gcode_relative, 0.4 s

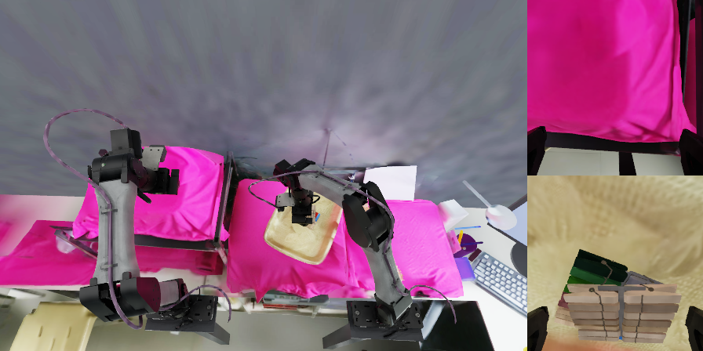R 324 -81 43, 0 -20 -98, 99 -10 2, 90. L 277 354 288, 44 -1 -90, -1 -100 1, 90. Camera -143 35 959, 56 3 -83, 4 -100 -2

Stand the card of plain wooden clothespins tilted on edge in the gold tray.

T1 G91 G1 X1.8 Y2.5 Z1.7 A0.4 B-0.4 C0.0 S89.6
